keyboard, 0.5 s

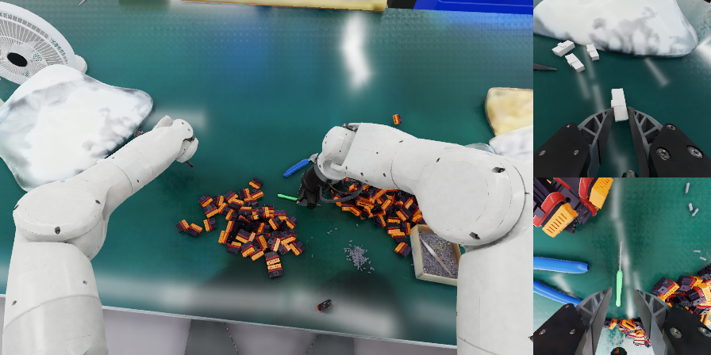R 92 688 408, -32 94 8, -22 1 -97, 32. L -356 689 545, -53 75 39, 45 -14 88, 20. Camera 724, 0 82 57, 100 0 0

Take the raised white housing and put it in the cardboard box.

R> d48 r67 s16 i3 q12 l3 z8 L> d33 r66 s12 i2 e18 j2 x20
